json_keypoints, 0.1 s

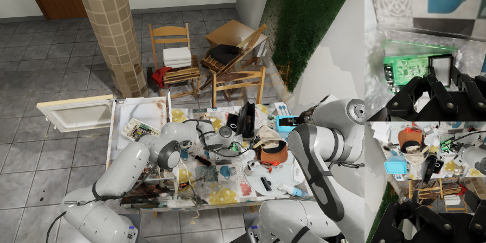R 349 -408 584, 48 0 -88, 1 100 1, 89. L 505 -209 34, 18 -9 -98, -8 99 -10, 37. Camera -137 34 1319, 56 1 -83, 0 -100 -1
{"right": {"points": [291.2, -408.1, 689.1, 348.2, -462.0, 583.2, 349.6, -353.2, 584.5]}, "left": {"points": [482.9, -199.2, 152.0, 502.5, -181.0, 31.5, 507.1, -237.8, 37.3]}}

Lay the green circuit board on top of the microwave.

{"left": {"points": [476.9, -194.1, 187.8, 497.0, -193.4, 69.1, 498.6, -213.2, 70.9]}}
